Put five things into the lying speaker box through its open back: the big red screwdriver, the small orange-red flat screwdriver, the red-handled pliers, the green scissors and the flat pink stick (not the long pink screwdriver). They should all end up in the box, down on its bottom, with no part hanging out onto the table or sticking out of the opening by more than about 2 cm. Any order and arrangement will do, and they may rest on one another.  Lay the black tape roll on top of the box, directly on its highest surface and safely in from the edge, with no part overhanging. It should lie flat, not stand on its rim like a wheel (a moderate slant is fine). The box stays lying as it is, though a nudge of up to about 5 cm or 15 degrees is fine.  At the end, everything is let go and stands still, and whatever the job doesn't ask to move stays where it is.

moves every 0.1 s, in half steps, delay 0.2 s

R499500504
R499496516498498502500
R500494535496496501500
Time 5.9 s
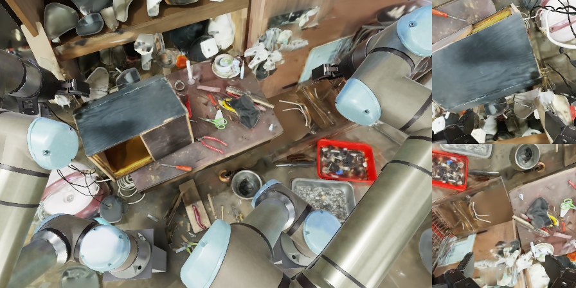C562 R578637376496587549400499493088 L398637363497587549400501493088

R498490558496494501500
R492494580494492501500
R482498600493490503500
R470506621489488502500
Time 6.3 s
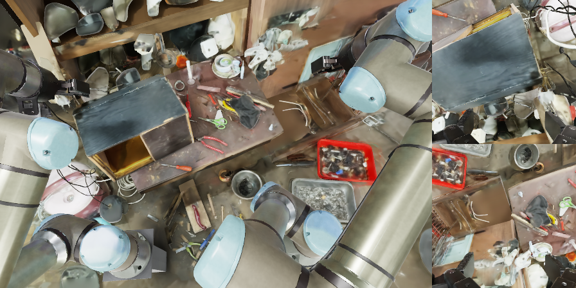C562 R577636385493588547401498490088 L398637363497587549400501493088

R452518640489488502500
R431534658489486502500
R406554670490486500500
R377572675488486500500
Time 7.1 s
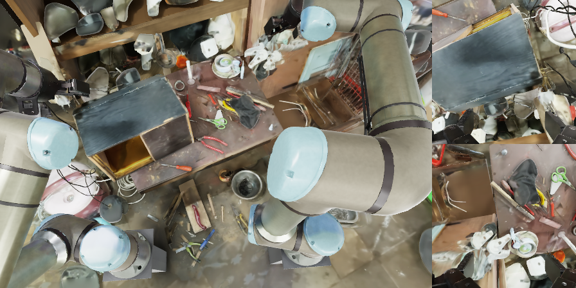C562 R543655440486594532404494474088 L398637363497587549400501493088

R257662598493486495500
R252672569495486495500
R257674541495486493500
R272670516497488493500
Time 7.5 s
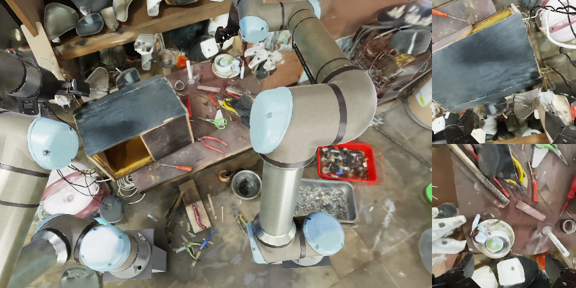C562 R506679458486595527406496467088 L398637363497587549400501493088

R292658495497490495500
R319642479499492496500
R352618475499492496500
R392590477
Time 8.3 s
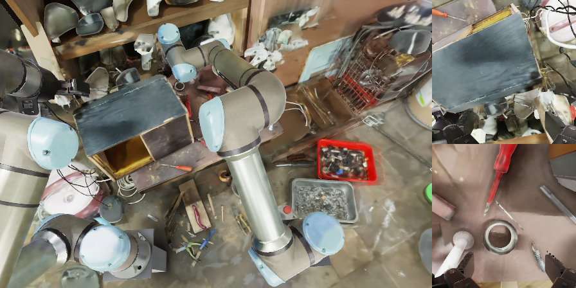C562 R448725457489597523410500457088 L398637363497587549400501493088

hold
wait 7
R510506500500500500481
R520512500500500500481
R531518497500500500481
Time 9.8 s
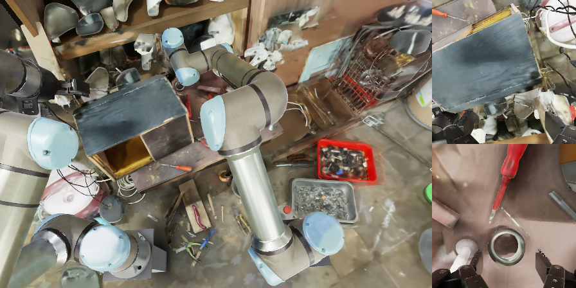C562 R451728456489597523410500457068 L398637363497587549400501493088

R504526499
R504526499
R502528500
R502528500
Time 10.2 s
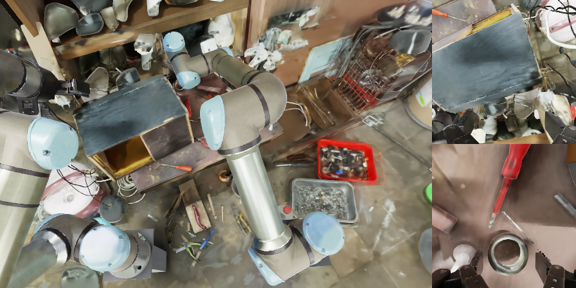C562 R452732456489597524410500457068 L398637363497587549400500493088

R502522498
R502512498498500500460
R502508498498500500460
R502502500500500500460
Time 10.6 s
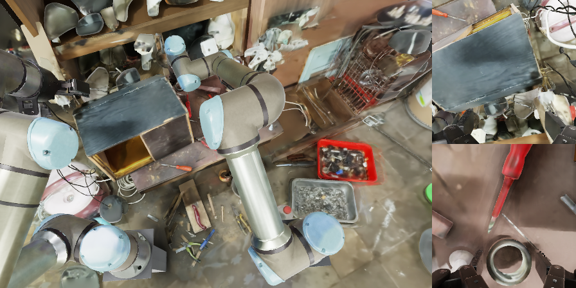C562 R452736456489597523410500457067 L398637363497587549400500493088

R502500500500500500460
R502500500500500500460
R502500498498498500460
hold
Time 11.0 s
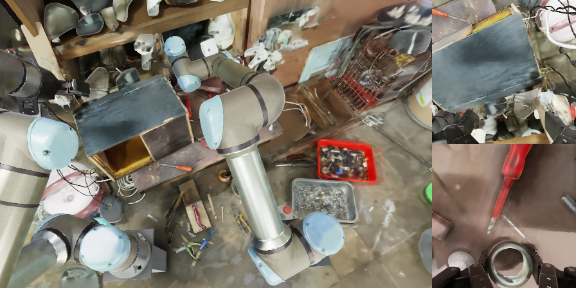C562 R452737457489597523410500457053 L398637363497587549400500493088

hold
hold
hold
R502488500
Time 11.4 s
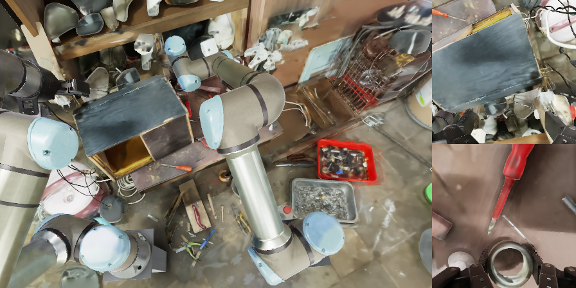C562 R452737456489597523410500456053 L398637363497587549400500493088

R502476500
R500466500
R498460502
R498460502
R498460502
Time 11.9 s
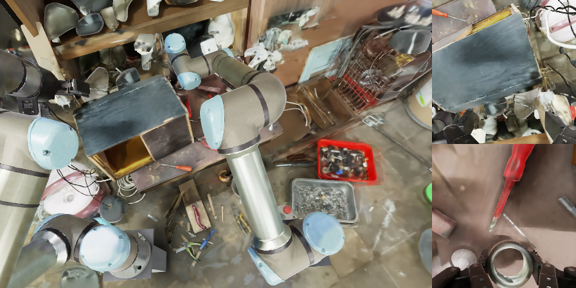C562 R452733456489597522410500456053 L398637363497587549400501493088

R500460502
R500460502
R498460502
R498472502
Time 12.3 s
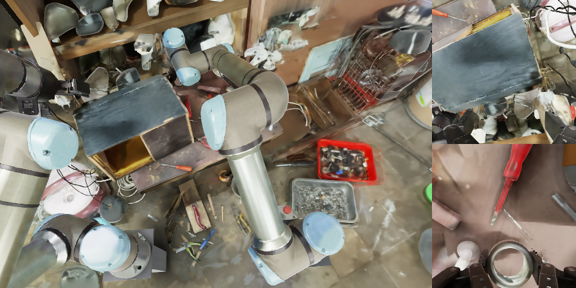C562 R452728456489597522410500456053 L398637363497587549400501493088

R498484502
R500492502
R500492502
R498494502
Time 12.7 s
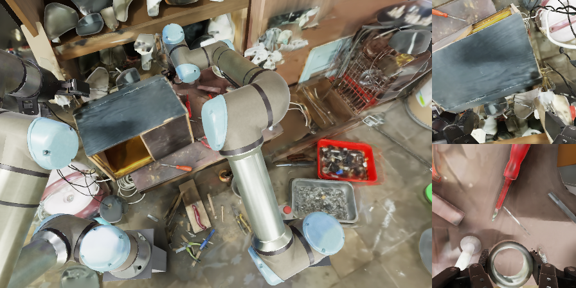C562 R452724456489597522410500456053 L398637363497587549400501493088

R498494500
R500494500
hold
hold
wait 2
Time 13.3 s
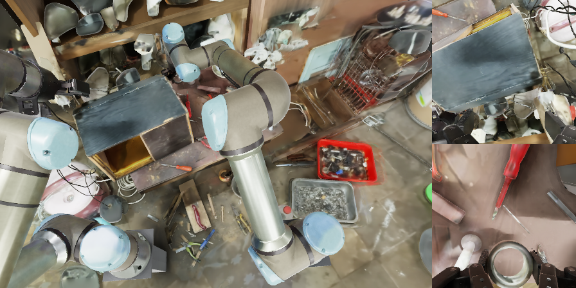C562 R452724456489597523410500456053 L398637363497587549400501493088

R516478501
R557418502504494503490
R612346498505486505490
R651298483509478506490
R663292464511478506490
R643324453511480504490
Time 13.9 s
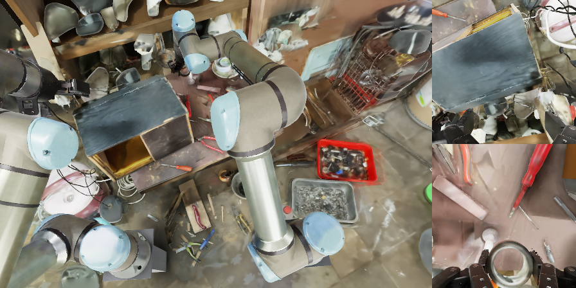C562 R468701456485596524414499450053 L398637363497587549400501493088

R597384461508488503490
R544448480504494501490
R511490496
hold
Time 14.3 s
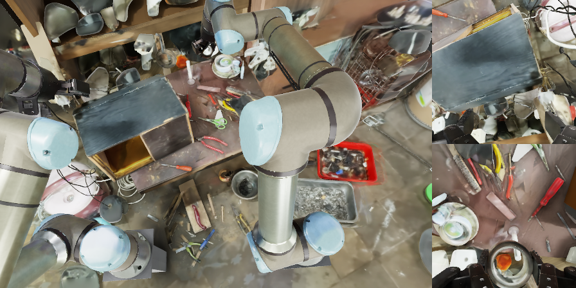C562 R488677449480594528418500442053 L398637363497587549400501493088

hold
hold
R467498472498488498490
R387490394495458495490
R300478291492422490490
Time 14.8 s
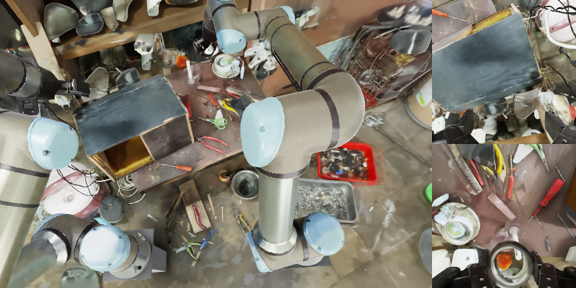C562 R488677449480594528419500442053 L398637363497587549400501493088

R345480332495440493490
R350478304495432493490
R370480296495432493490
R386482319495440495490
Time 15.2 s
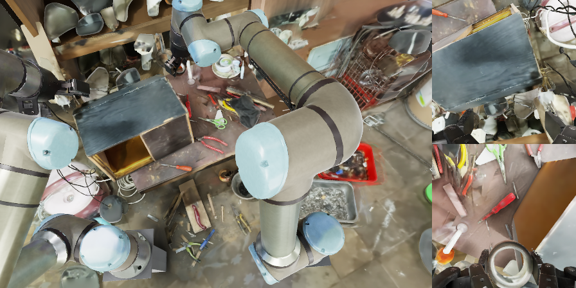C562 R460674419476596516447501416053 L398637363497587549400501493088

R444490392498466498490
R482498462498488500490
R485498469498492500490
hold
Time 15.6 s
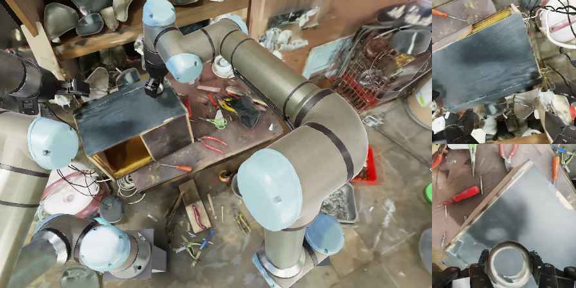C562 R443671392475597506476500403053 L398637363497587549400501493088

hold
hold
R500512502
R500524502
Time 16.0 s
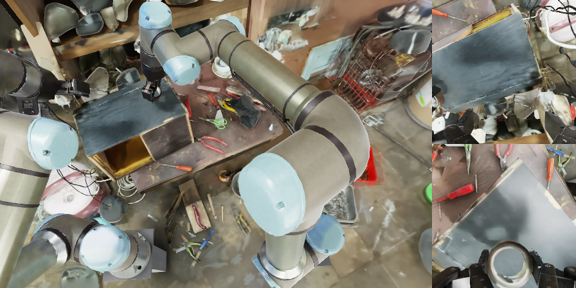C562 R443671392475597506475500403053 L398637363497587549400501493088

R500536502
R500534500
R500528500
R500520500
R500516500
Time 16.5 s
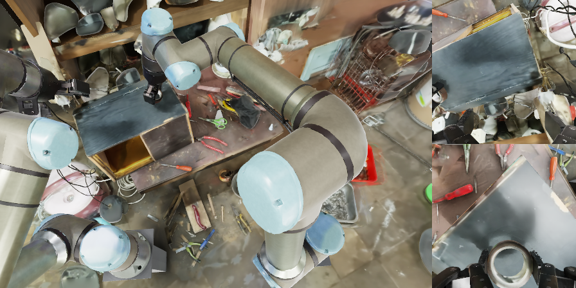C562 R443676392475597506475500403053 L398637363497587549400501493088

R500510500500500500515
R500506500500500500515
R500504500500500498515
R500502500500500498510
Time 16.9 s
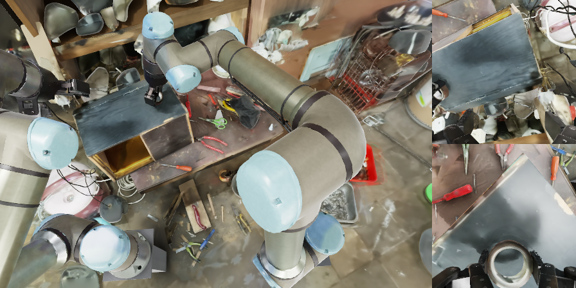C562 R443678392475597506475500403056 L398637363497587549400501493088

hold
hold
hold
hold
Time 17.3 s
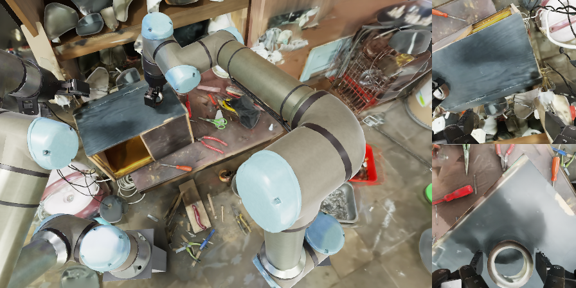C562 R443678392475597506475500403068 L398637363497587549400501493088

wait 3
R500490500
R500478500
R500468500
R500466498
R502464498
R502464498
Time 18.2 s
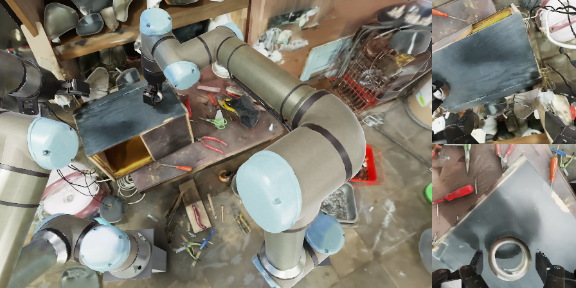C562 R443674392476597506475500403068 L398637363497587549400501493088

R502462500
R500464500
R500476500
R500488500
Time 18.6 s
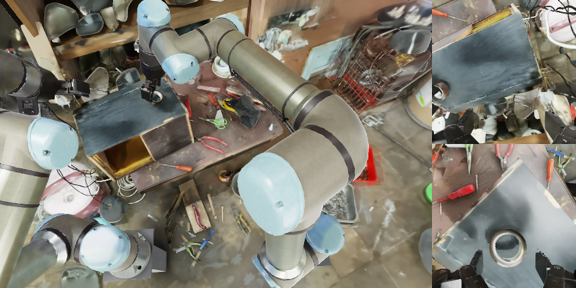C562 R443669392476597506475500403068 L398637363497587549400501493088

hold
hold
hold
hold
hold
